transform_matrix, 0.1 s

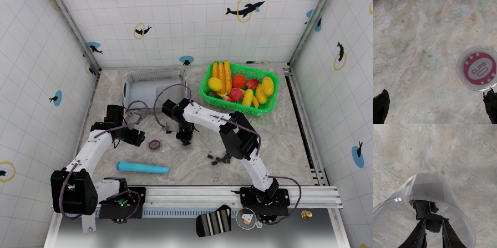R 261 25 56, 0 -1 -100, 98 -21 0, 15. L 255 264 98, 37 -17 -91, -41 -91 0, 92. Camera -176 -29 971, 48 5 -87, 2 -100 -5
right matrix: 0.213 0.977 -0.005 0.261 0.977 -0.213 -0.012 0.025 -0.013 -0.002 -1.000 0.056; gripper: 0.015
left matrix: 0.837 -0.406 0.368 0.255 -0.370 -0.914 -0.167 0.264 0.404 0.004 -0.915 0.098; gripper: 0.092

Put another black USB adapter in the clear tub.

right matrix: 0.193 0.981 -0.006 0.256 0.981 -0.193 -0.014 0.029 -0.015 -0.003 -1.000 0.053; gripper: 0.000
left matrix: 0.837 -0.406 0.368 0.256 -0.370 -0.914 -0.167 0.264 0.404 0.003 -0.915 0.099
